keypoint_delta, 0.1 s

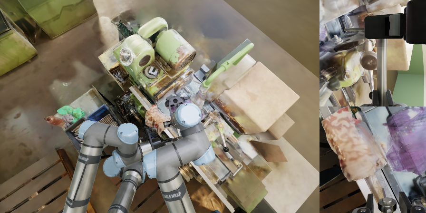R 80 743 117, -2 100 8, 96 0 27, 34. L 97 749 34, 87 41 28, 41 -91 3, 11. Camera 1338, 0 97 26, 100 0 0

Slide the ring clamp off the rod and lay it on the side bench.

R500500499505501503496501500 L500500500495510500505490501
